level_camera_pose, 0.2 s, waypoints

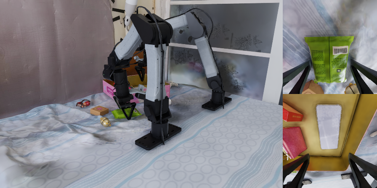R 42 348 1268, 3 100 0, 81 -2 59, 96. L -71 432 981, 11 99 2, 34 -2 -94, 98. Camera 455, 0 33 94, 100 0 0
R511587567503600500581498559096 L482608495511599502534498406098

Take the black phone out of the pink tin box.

R510589567503600499581498559096 L482608495511599502534498406092
